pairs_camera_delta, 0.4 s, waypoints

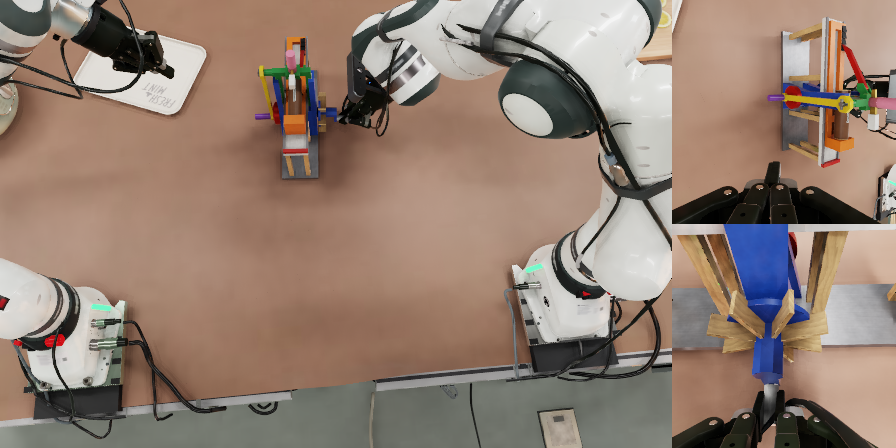R 21 -263 1211, -58 29 76, -3 -94 34, 13. L -329 -298 958, 58 26 77, 81 -20 -54, 0. Camera 1088, -1 -33 -94

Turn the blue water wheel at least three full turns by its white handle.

R: position x=+0 y=+9 z=-4 rotation rx=+0.3 ry=+1.1 rz=+0.1 grip=-13 | L: position x=+1 y=+0 z=+0 rotation rx=-0.1 ry=+0.0 rz=-0.1
